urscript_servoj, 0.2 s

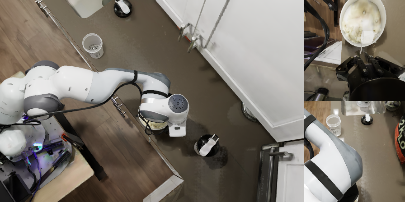R joints 0 38 -42 -90 22 119 33, 572 -401 110, -4 -9 -99, 98 21 -6, 25. Camera 382 -466 1548, 12 14 -98, 80 -61 1
servoj([0.0020, 0.6643, -0.7377, -1.5630, 0.3777, 2.0833, 0.5803])
rq_move(182)

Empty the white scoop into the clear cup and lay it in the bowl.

servoj([-0.0026, 0.6741, -0.7279, -1.5747, 0.3842, 2.1065, 0.5726])
rq_move(183)
